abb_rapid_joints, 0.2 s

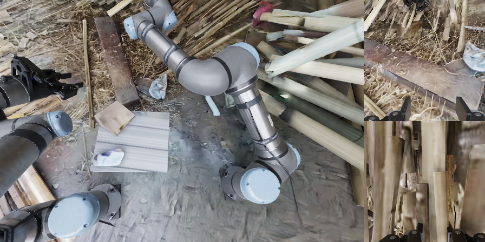R joints -60 -152 -36 -54 80 86, 938 23 133, 49 8 -87, -74 -49 -47, 28. L joints 96 -95 137 -174 -124 41, 478 341 240, 62 -49 -61, -70 -70 -14, 60. Camera 75 -1 765, 33 -11 -94, -13 -99 7
T_ROB_R: MoveAbsJ [-60.5,-152.1,-35.8,-53.6,80.1,86.2], vmax, fine, tool0;
T_ROB_R: g_MoveTo 27.8;
T_ROB_L: MoveAbsJ [95.9,-95.4,136.9,-174.0,-123.5,40.8], vmax, fine, tool0;
T_ROB_L: g_MoveTo 59.7;

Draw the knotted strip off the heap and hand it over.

T_ROB_R: MoveAbsJ [-60.4,-152.2,-35.5,-53.8,80.1,86.2], vmax, fine, tool0;
T_ROB_R: g_MoveTo 0.3;
T_ROB_L: g_MoveTo 59.5;
